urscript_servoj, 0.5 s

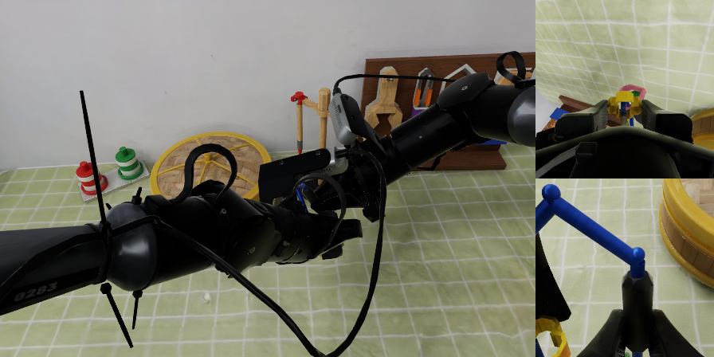R joints 13 118 -86 59 64 -101, 384 -30 132, -4 78 -63, 100 2 -3, 12. L joints -43 99 -62 3 15 -45, 324 -27 121, 47 -45 -76, 19 89 -41, 37. Camera 18 20 539, 71 4 -70, -1 -100 -7
servoj([0.2327, 2.0584, -1.4947, 1.0321, 1.1123, -1.7634]) # right
rq_move(223) # right
servoj([-0.7584, 1.7365, -1.0855, 0.0561, 0.2630, -0.7773]) # left
rq_move(160) # left

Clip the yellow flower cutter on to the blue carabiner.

rq_move(255) # right
rq_move(130) # left
